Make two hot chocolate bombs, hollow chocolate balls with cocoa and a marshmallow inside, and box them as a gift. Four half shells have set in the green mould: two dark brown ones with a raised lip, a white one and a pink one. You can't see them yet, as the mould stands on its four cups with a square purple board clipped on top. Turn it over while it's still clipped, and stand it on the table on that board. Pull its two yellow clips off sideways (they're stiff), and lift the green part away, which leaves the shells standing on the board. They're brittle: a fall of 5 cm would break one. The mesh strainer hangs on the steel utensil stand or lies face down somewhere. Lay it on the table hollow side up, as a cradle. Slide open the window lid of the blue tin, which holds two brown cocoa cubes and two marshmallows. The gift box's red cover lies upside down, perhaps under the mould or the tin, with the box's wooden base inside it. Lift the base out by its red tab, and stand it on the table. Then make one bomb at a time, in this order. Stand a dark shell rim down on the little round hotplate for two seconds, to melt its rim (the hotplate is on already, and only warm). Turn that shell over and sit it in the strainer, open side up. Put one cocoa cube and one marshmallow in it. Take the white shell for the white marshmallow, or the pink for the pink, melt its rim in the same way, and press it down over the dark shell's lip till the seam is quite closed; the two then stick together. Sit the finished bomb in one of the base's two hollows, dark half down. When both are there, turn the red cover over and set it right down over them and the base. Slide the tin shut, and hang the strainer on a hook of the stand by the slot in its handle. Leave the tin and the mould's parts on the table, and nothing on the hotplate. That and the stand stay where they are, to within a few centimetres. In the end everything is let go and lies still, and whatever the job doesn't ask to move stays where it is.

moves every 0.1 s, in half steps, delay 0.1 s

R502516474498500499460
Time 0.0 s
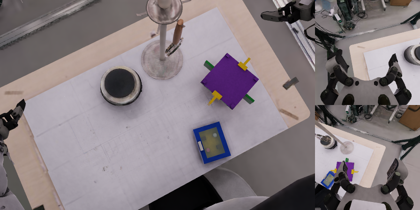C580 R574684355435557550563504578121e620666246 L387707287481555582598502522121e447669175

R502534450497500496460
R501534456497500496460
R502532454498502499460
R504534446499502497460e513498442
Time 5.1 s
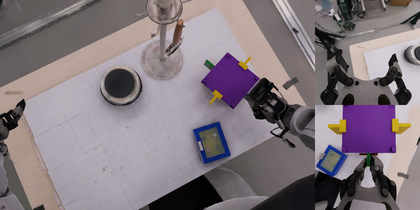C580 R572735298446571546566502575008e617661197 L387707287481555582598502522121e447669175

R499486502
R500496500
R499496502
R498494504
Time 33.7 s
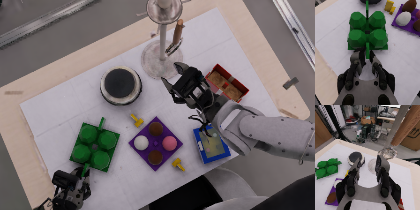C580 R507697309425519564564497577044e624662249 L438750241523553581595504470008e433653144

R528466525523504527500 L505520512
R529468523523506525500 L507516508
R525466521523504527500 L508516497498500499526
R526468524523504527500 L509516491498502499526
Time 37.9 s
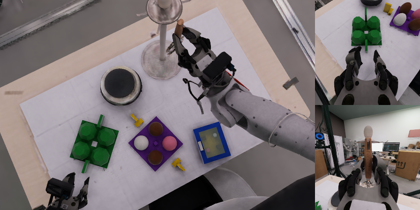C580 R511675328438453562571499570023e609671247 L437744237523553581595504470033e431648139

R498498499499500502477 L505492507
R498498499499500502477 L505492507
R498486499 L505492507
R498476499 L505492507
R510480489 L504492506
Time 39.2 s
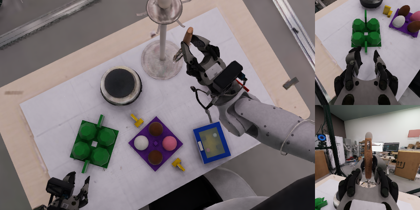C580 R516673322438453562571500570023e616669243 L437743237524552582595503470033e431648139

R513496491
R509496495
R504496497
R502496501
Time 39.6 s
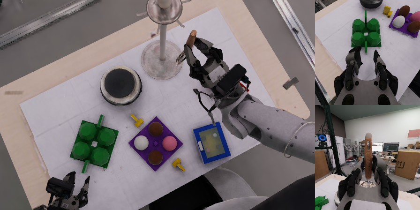C580 R518672320438453562571500570023e617668242 L437743238524552582595503470033e431648139

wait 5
R494526495
R487556491
R481564489
R479562488
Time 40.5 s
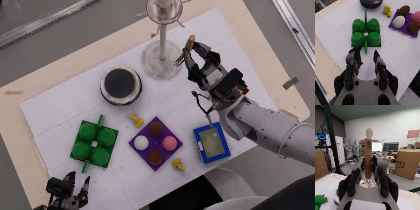C580 R517679320438452562571500570023e614670242 L437743238524552582595503470033e431648139

R478564487
R476572486
R481550489
R481550489495500493490
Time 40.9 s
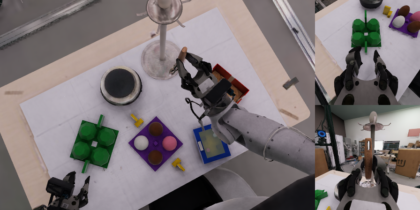C580 R514692318438452563571500570023e606674241 L437743238524552582595503470033e431648139

R479560488488498488490
R479558488487498489490
R483546489483498485490e506500483
R483544489474500476490
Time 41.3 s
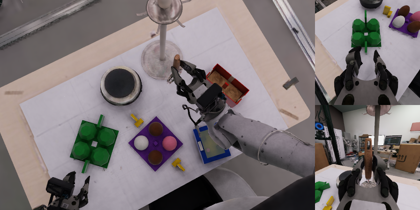C580 R511703316435462566571499570023e603675240 L437743238524552582595503470033e431648139

R490540488471500473490
R491540487473498473490
R491540487473498473490
R489542486470498474490
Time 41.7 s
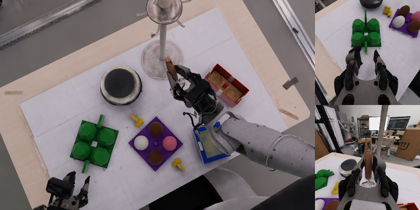C580 R508712314430490571571500570023e609673238 L437743238524552582595503470033e431648139

R486540487472498475490
R486540487473498473490
R486538489473500473490
R487534491472500475490
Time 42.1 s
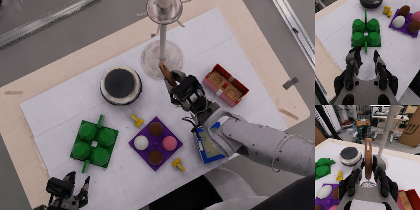C580 R507720312430516570571500570023e612672239 L437743238524552582595503470033e431648139

R485536490472498475490
R487536491473498473490
R487536491473498473490
R484534492474498476490e468508520
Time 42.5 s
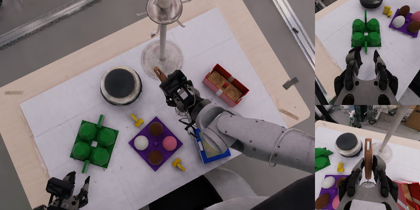C580 R506729310437545564571501570023e611671243 L437743238524552582595503470033e431648139

R481534493474500476490e461510521
R483536494472500475490
R484536497473498473490
R485538495473498473490
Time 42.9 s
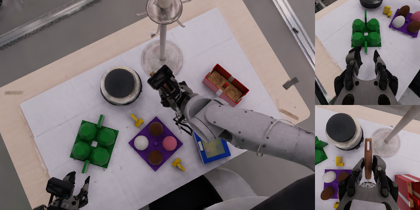C580 R504738308448568551571502570023e604673249 L437743238524552582595503470033e431648139

R483536494472500475490
R483538494472500475490
R484538497473498473490
R488538497473498473490
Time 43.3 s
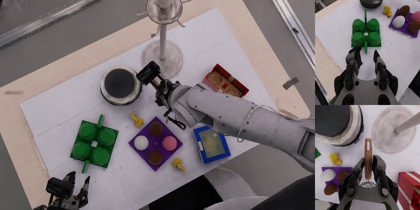C580 R503747306466588532572502570023e591673257 L437743238524552582595503470033e431648139

R489538499485500486490
R490538502
R496534494
R498522495
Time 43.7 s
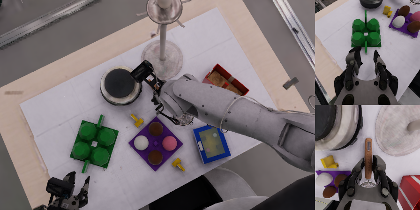C580 R502754307474593524572502570023e582672260 L437743238524552582595503470033e431648139

R495510496498498499520
R498506495498498499520
R500504496498500499516
R500502496
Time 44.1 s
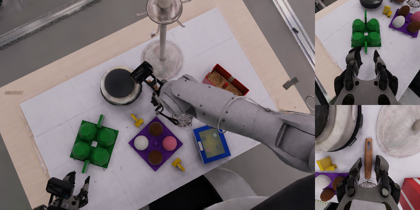C580 R501757307474594524572502570040e581672260 L437743238524552582595503470033e431648139

R498500495
R497500496
R497500496
R501490494
R504480491
R510466489
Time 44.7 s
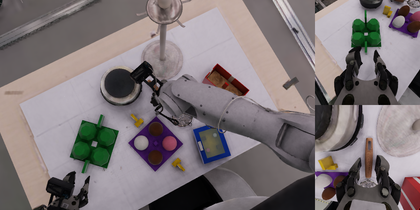C580 R501755306474594523572503569041e581672260 L437743238524552582595503470033e431648139

R513458486
R509474491e518504491
R505494494e505504489
R502502492
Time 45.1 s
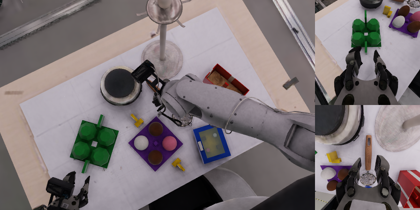C580 R503749305474594524572502570041e585672260 L437743238524552582595503470033e431648139

R498500495
R497500496
hold
hold
hold
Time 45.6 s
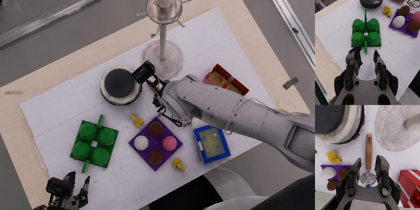C580 R503749305474594523572502570041e586672259 L437743238524552582595503470033e431648139

hold
R519494474497506496482
R537488451495514496482
R534492452495512497489
R535492450493512496500
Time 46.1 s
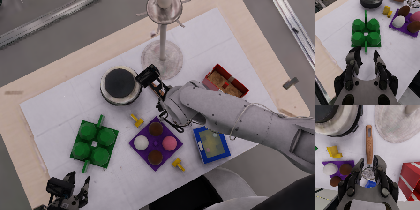C580 R507748299477595523576502565025e589673257 L437743238524552582595503470033e431648139

R542488447493514496500
R544488441493514496500
R532494462495510497500
R530492461495510497500
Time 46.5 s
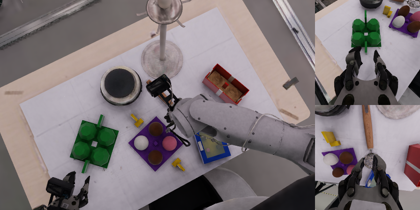C580 R514745289482596520582503557024e596674252 L437743238524552582595503470033e431648139

R540488450494514495500
R545486440494514495500e531506455
R529492459495508497500e518506458
R527494453492512498500
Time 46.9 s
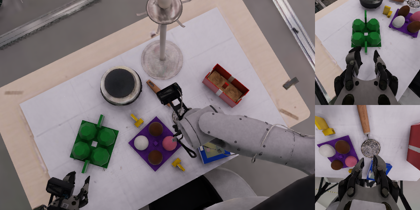C580 R522743280487597519587502549024e601674247 L437743238524552582595503470033e431648139

R536488449493516496500
R540488442493514496500
R529492459495508497500e517504448
R525494463495506497500e508506439
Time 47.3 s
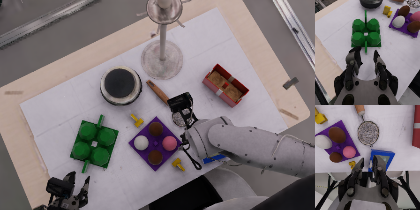C580 R527741271490598516592503540024e605674242 L437743238524552582595503470033e431648139

R521494461494512499500
R519494465494510499500
R517494475496506498500e503500453
R516496481e496502445
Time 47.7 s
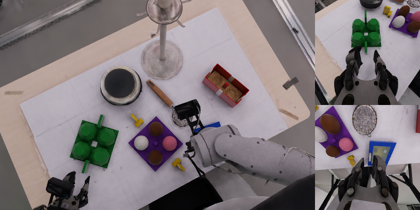C580 R533739265493599513594502535024e607674233 L437743238524552582595503470033e431648139

R508496475496506500500
R508496479496506500500
R509496487e491500455
R511498487498502499500e487500445
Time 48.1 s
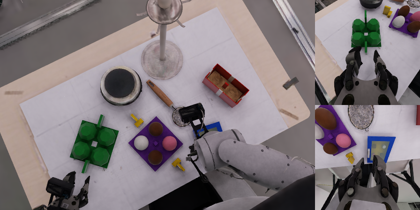C580 R535738262494599512595502532024e607674226 L437743238524552582595503470033e431648139

R506498478496506500500
R503498486
R503498495e489500472
Re487500476
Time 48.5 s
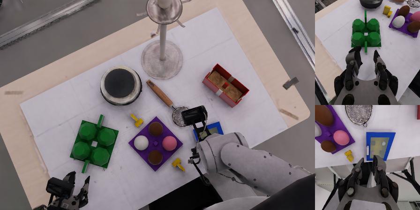C580 R536738260495599511595502530024e605674219 L437743238524552582595503470033e431648139

R497500496
hold
hold
hold
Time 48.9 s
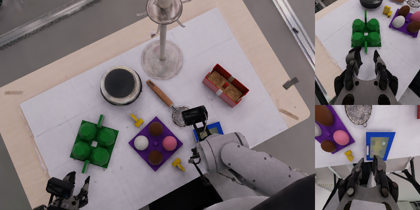C580 R536738259495599511595502530024e604674216 L437743238524552582595503470033e431648139

R498530499500502500494 L500494509488494503523
R496560500500502500494 L501488516476490504523
R498548495e470500465 L503480517486494502514
R499536497e467500462 L501482516482494505500
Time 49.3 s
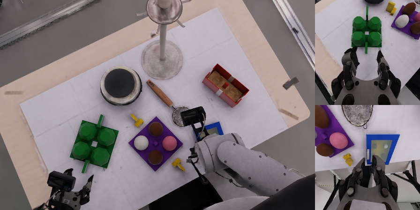C580 R536744260495599512595502530019e602674215 L438742240520560577597502474055e430646139

R497540496 L499488515471488506500
R512530499 L503476526471488504500
R525510503 L502474528471488504500
R543500512 L501476530471488506500
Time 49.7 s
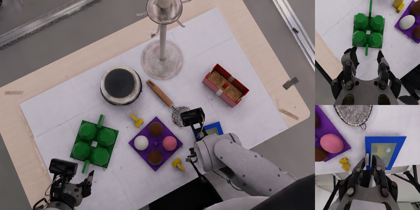C580 R536750260494599511596502529019e599674210 L438740242511576564598501482055e428646140

R555500516e529488487 L504474533471490504500
R562500519e531486486 L505474531471490504500
R563500517 L503476530473488505500
R558500517 L507476530473488505500
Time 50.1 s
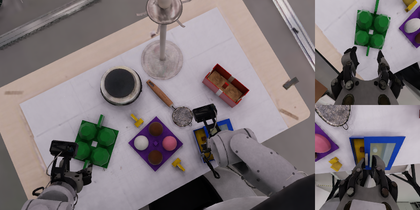C580 R546750263494599511596503529019e605672209 L438736247503589545600501490056e428650148

R553500515 L507478530471488504500
R538500510 L504484524486494502500
R528500507 L498492513
R512486503 L497502496
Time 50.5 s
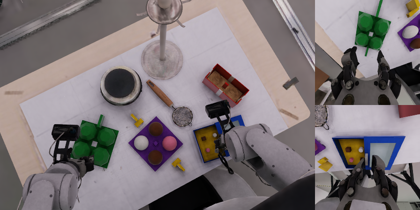C580 R555750266495599511596502529019e610670208 L439732252499595532600502496055e428655157

R504474500 L497502496
R498472499e517496511 L497502496
R498478499e518496513 L497502496
R498482499 L497502496
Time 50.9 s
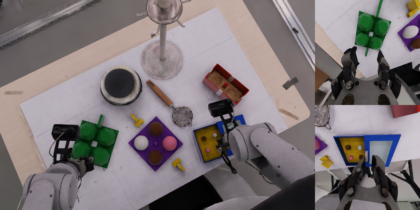C580 R556746266495599511596502528019e612669209 L439732252499595532600502496056e428655157

R496482500 L497502496
R496484498
R496484498
R498484499
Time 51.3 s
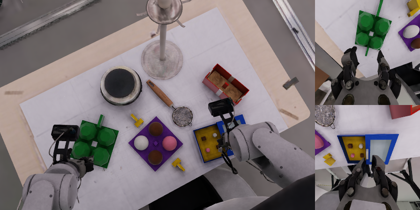C580 R556743266495599511596502529019e614669210 L439732251499595532600502496056e428654157

R499490497e512498512
Re510498512
hold
hold
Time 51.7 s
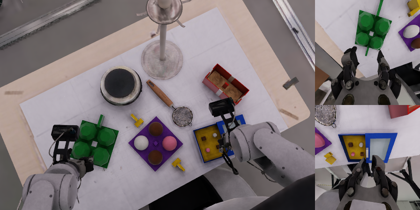C580 R556742266495599511596502529019e615668212 L439732251499595531600502496056e428654157

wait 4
R501494530502490501500
R504488560504480502500
R509488564504482500500
R511486563504482500500
